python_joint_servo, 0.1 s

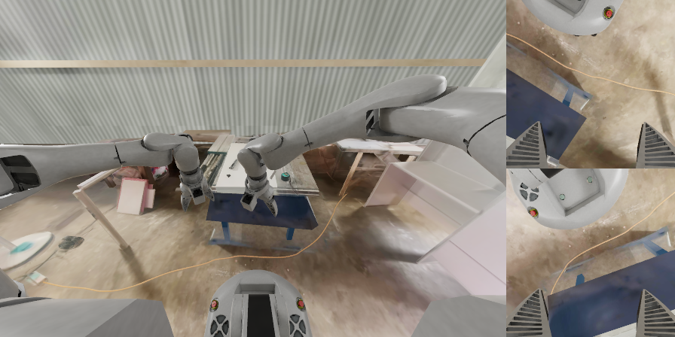R joints 31 -19 -117 -110 -1 -31 70, 342 -20 156, 23 -13 -96, 50 87 0, 119. L joints -9 68 92 -116 25 -9 -78, 371 279 156, 22 13 -97, -50 87 0, 119. Base. Camera -114 24 674, 84 0 -55, 0 -100 0
right.servo_j([0.540, -0.336, -2.037, -1.914, -0.020, -0.537, 1.214])
right.gripper.move(0.119)
left.servo_j([-0.163, 1.185, 1.605, -2.019, 0.444, -0.154, -1.367])
left.gripper.move(0.119)
base.move(0.000, 0.000, 0.000)

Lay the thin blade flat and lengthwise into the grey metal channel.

base.move(0.010, 0.000, -0.004)
